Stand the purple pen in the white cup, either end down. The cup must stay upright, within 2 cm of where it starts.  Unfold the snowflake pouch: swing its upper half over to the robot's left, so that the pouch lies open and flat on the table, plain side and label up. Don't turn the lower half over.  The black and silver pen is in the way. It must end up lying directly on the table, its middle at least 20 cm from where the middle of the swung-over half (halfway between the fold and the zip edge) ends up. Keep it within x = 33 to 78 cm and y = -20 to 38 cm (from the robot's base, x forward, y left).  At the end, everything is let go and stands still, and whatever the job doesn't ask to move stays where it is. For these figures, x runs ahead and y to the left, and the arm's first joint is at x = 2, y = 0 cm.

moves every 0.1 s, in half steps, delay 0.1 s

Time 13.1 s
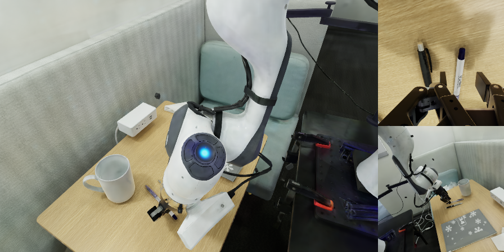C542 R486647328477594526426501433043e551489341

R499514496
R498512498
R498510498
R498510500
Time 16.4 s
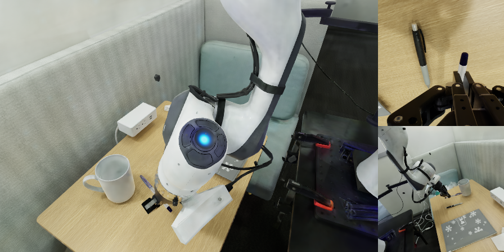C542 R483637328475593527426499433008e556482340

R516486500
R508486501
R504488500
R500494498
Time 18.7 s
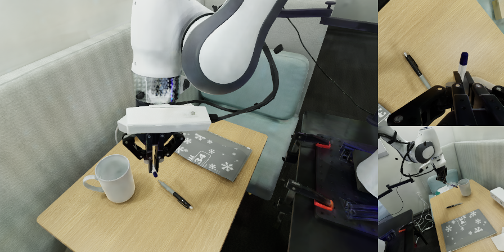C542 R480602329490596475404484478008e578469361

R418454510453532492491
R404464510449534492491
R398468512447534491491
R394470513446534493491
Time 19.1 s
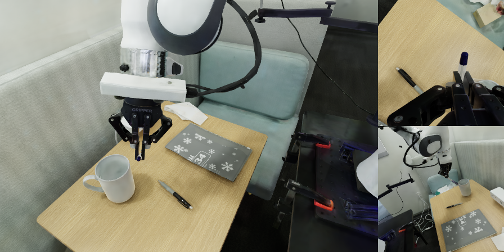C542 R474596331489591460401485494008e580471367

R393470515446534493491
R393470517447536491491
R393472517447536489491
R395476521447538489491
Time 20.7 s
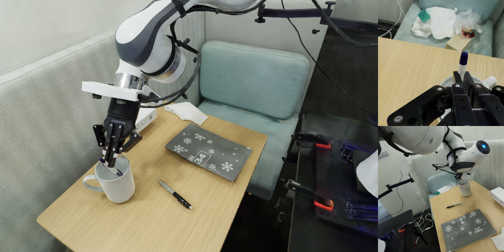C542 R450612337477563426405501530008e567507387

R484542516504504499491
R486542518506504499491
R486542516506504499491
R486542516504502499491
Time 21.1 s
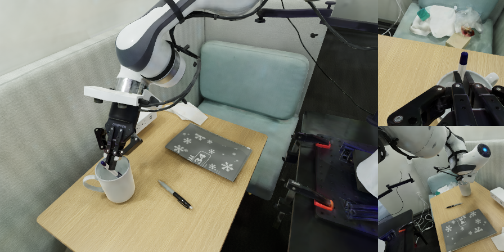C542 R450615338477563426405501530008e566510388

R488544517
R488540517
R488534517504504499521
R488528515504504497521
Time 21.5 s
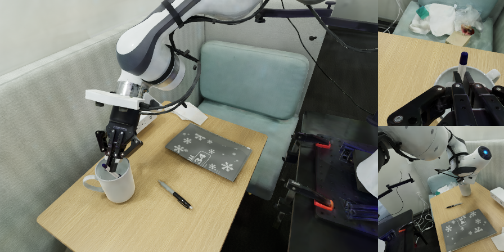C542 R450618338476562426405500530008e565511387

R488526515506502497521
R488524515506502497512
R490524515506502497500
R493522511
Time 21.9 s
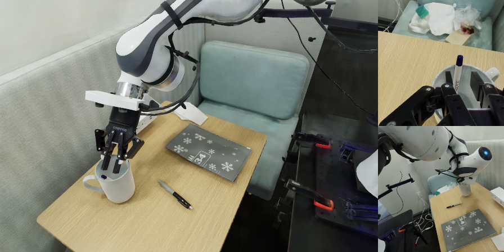C542 R450619339476563426405500531030e565512387

R495516507
R495510505
R498504502
hold
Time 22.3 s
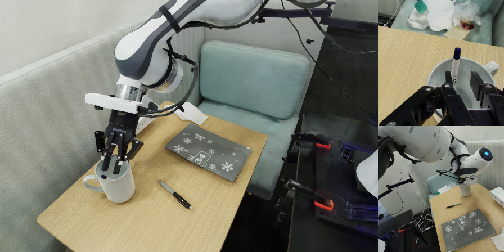C542 R449621340477564427405500531030e563513387

hold
hold
hold
hold
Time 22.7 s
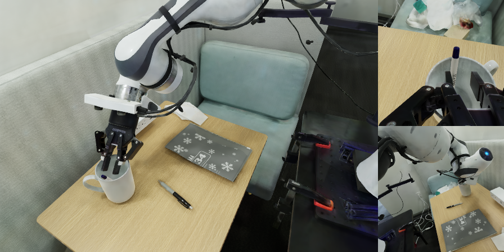C542 R448622340477565427405501531030e563513387

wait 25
R503474510
R507450523
R520420535504494502500
R533400540510486501500
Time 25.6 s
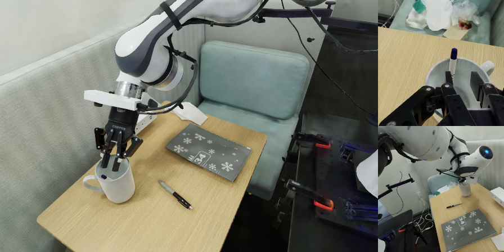C542 R448620341476565428405500532030e564512387

R547422528518474502500
R555452511528466503500
R557482497533458506500
R558500489535454506500
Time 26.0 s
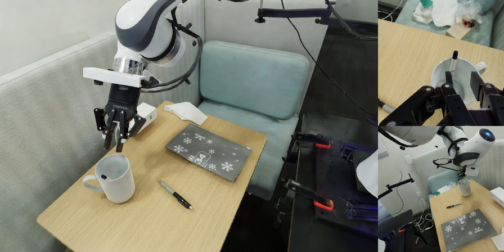C542 R453607346481571432403496522030e569501386

R556506491537454509500
R553508496537454509500
R552506500537454509500
R550504504539454509500
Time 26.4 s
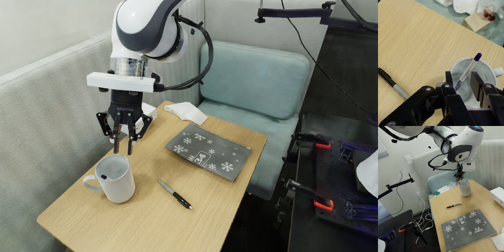C542 R460608344491581442400490501030e569493381

R548502504539454509505
R546500504539452511505
R544500503539452511505
R544500503541454511500
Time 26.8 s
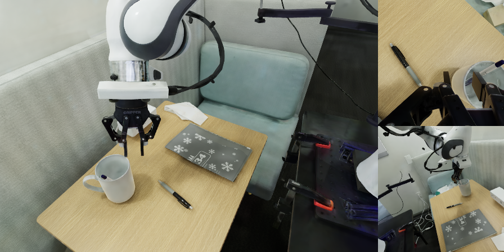C542 R466608343499589454403489481035e569487376

R544500505541454511500
R544500503539454511500
R542498503539452511500
R542496503539452511500
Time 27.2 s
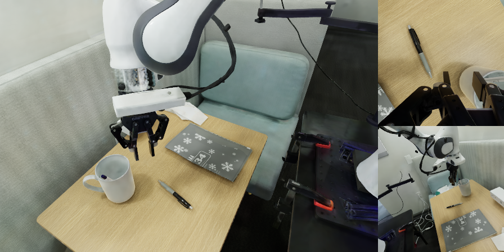C542 R473609343503596472409490459035e570480369

R544512503537452511500
R548528502537452511500
R542554501527464507500
R536574498519474506500
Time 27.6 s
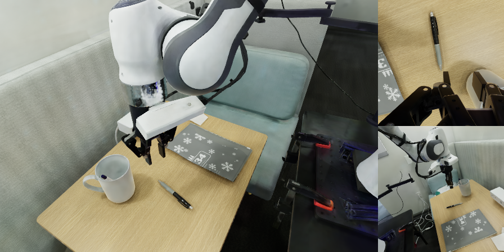C542 R481612342502600493422497437035e571474361

R525574497511484505500
R515582496508490503500
R507586493502494502500
R501586490
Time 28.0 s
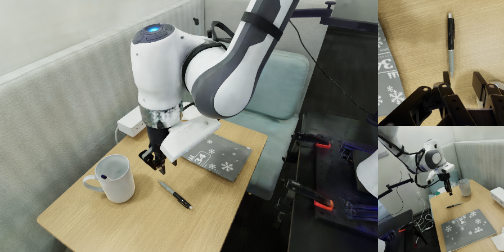C542 R488622343501600500428501431035e569475358

R495568491
R493560491
R489552493
R487548492
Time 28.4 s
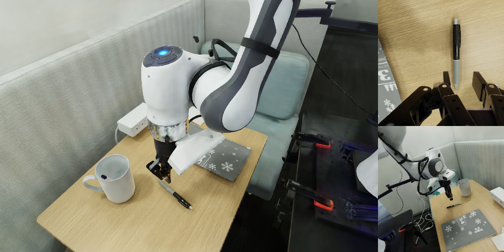C542 R490631342501600500428500431035e565479359

R485546492
R483542494
R480540496
R480538496
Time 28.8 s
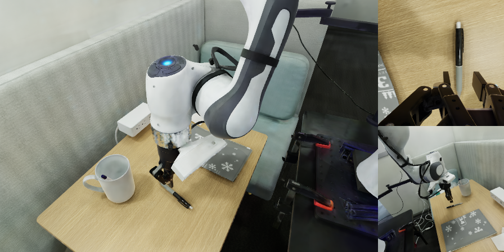C542 R492635342501600499428500431035e563481359

R480538496
R482538496
R480532496
R480528496
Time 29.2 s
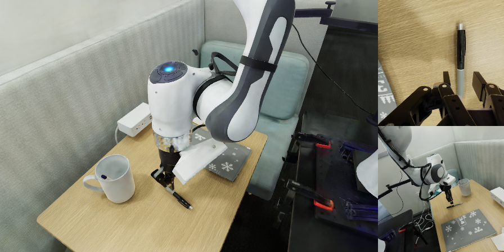C542 R492638342501600499428500431035e561483359

R478522497
R478518497
R478518497
R478518497
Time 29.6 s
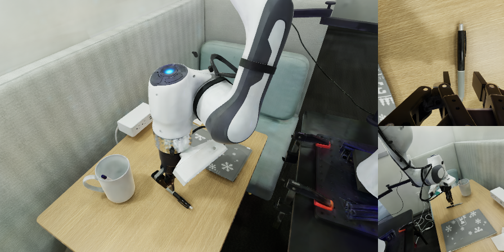C542 R492639342500600499428500431035e561484359

R482518496
R488514497
R494508499
hold
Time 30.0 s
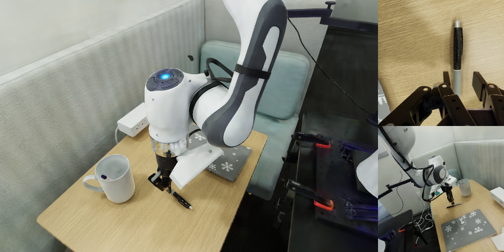C542 R490641341500600500429500430035e559486359

hold
R502496502
R502494500
R502496500
R502496500
R502496500
R502496500
R502496500
R502496500
R502496500
R502496500
R504496500
R504496500
R504496499
R504498499
R504498499
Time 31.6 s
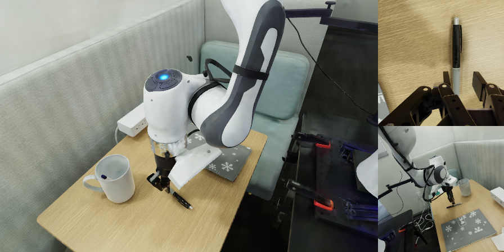C542 R489641341500600500429500430035e558486359

R504500499
hold
hold
hold
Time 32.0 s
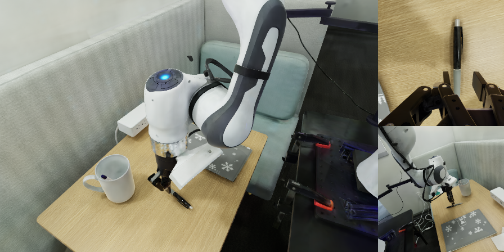C542 R489641341500600500429500430035e559486359

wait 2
R498506500
R498512500
R498518498
R498524498500498500500
R496530498
R496534498
R494538497
R492538497
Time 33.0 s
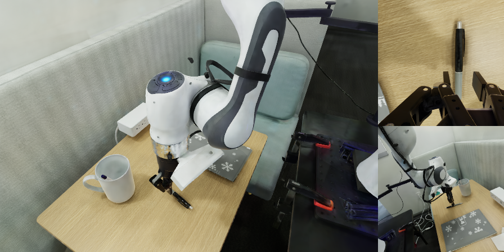C542 R490642341500600500429500429035e558486359

R488540497
R486540498
R484540498502498502500
R484536500
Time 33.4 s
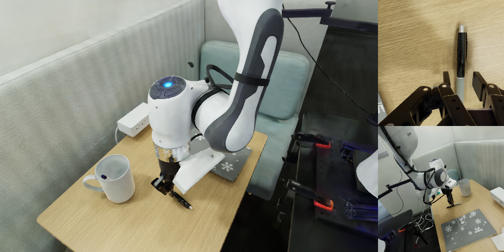C542 R491645341500600500430500429035e557488359

R484534500
R484532500
R484532500
R486532500
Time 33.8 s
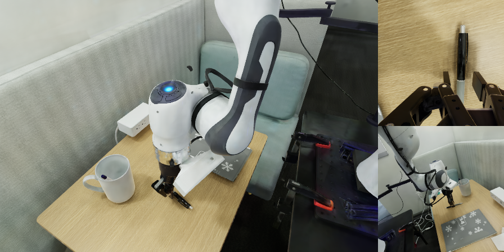C542 R491647341500600500430500429035e556490358

R486532500
R486532500
R486532500
R486532500
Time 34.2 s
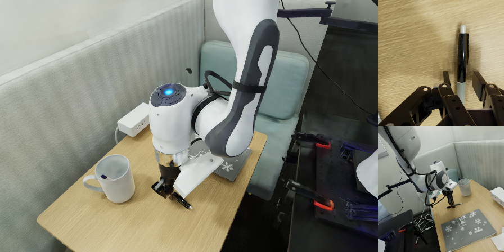C542 R491649341500600500430500429035e555491358

R486532500
R486532500
R486532500
R486532500
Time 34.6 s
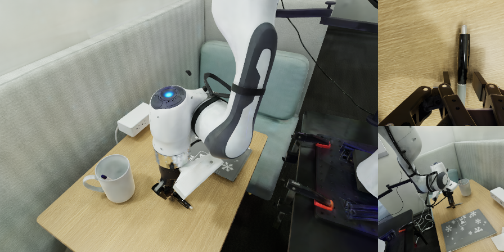C542 R491650341500600500430500429035e554492358

R488534501
R488534501
R488538501
R500500500
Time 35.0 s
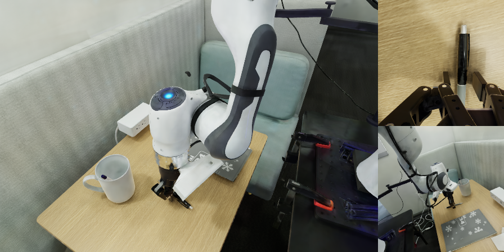C542 R491651341500600500430500429035e554493358

hold
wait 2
R502502500500500500482
R502504500500500500482
R500504502500500500466
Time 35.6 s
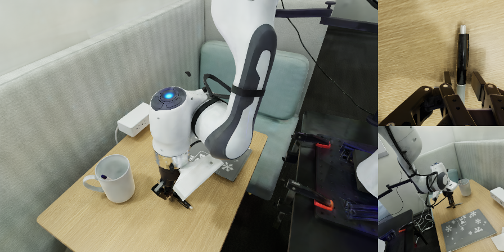C542 R491651340500600500430500429033e554492358

R500506500500500500477
R500506500500500500485
R500506500500500500488
R500490500500500500488
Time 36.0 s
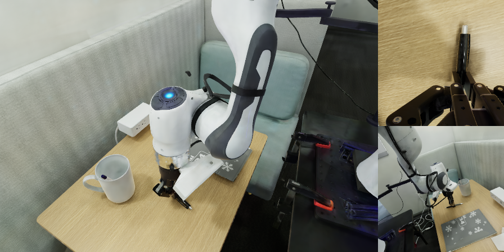C542 R491651340500600500430500429011e554492358

R500474500500500500488
R500434500
R500394500
R504406500
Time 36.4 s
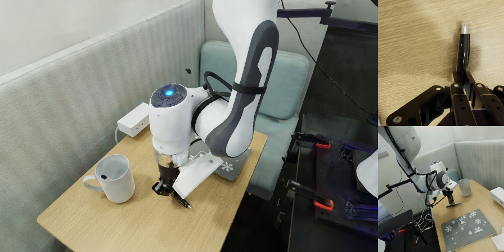C542 R490649340499600500430499429011e554491358

R511430505
R518464504501498494490
R518486500499498494490
R514496498499498494490
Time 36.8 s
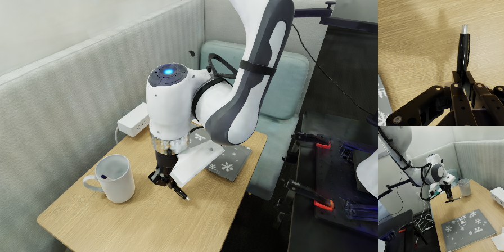C542 R489637341497600501429499429011e560483357

R508498499499498494490
R504496500
R500496500
R498496502
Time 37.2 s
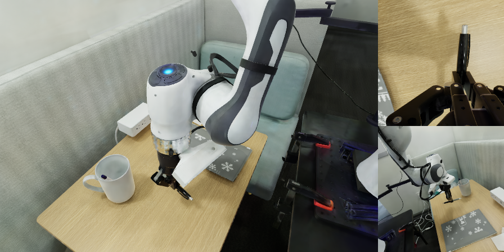C542 R491638340500600500429500429011e561483357

R496496501
R496498501
hold
hold
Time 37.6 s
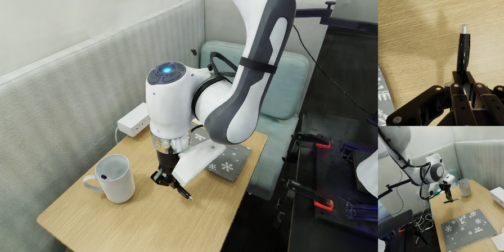C542 R491637341500600500430500429011e561482357

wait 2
R493500477500496500490
R488498452500492500490
R481496425500488500490
R475496408500486500490
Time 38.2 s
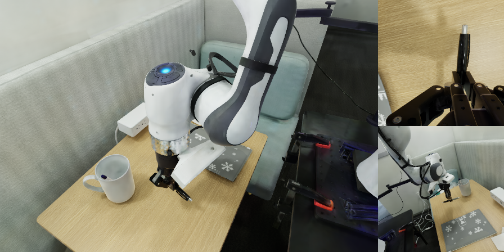C542 R490636338500600500431500427011e561482356

R475498410500486500490
R462502415500486500490
R452508419500488500490
R447514427500488500490
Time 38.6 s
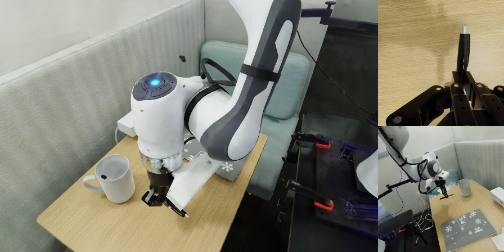C542 R487634326500600500437500422011e559482351

R434524433498488500490
R423532440498486498490
R420536450498486498490
R417546455498486500490
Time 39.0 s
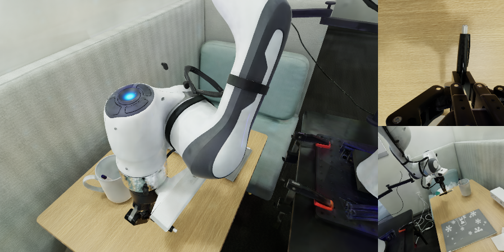C542 R478634315500600501444501417011e554486347

R421554458498488500490
R428556463498490500490
R449550474498494498490
R466554484
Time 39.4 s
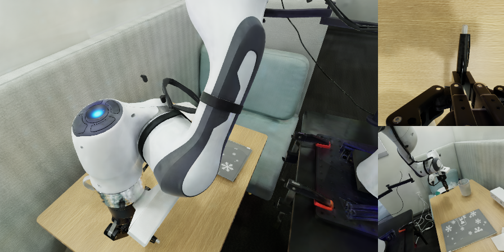C542 R468637310500600501449500414011e549494345

R479554491
R486556496
R490552499
R490548499
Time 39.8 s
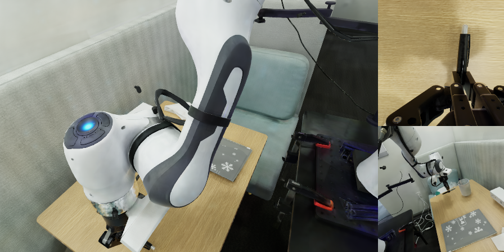C542 R466642308501600500449500414011e546499345

R490542499
R490540499
R490540499
R490540499
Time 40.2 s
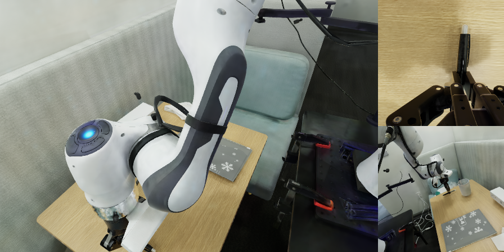C542 R466645308502600499449500414011e545502345

R490536501
R490532501501498504520
R488526501501498504520
R488522499501498506520
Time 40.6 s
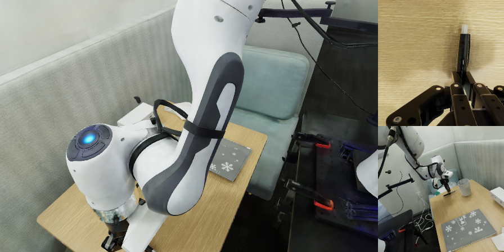C542 R466648308502600500449501414015e544503344

R490522499501498506511
R492522499
R494520499
R494514499
